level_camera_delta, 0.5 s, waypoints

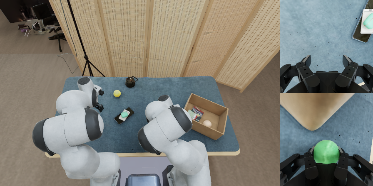R 286 1156 473, 38 90 -20, 23 -30 -93, 50. L -305 1045 559, 0 100 -1, 88 0 -47, 78. Camera 1189, 1 83 56, 100 -2 0

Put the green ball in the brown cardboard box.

R516342504500492502460 L500500500500500500501
